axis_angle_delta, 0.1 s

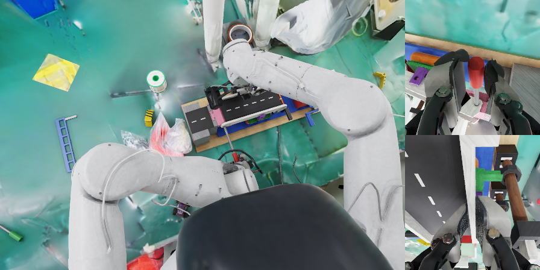R 506 -200 124, -1 -15 -99, 100 8 -2, 7. L 274 -116 117, 30 -24 -92, -6 96 -27, 16. Camera 193 25 1044, 21 -5 -98, -25 -97 0

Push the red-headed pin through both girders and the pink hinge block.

right position: 0.0 0.0 0.0; gripper: 0.0
left position: -0.3 0.0 -0.1; rotation: -0.22 0.74 0.63 0.1; gripper: 0.9
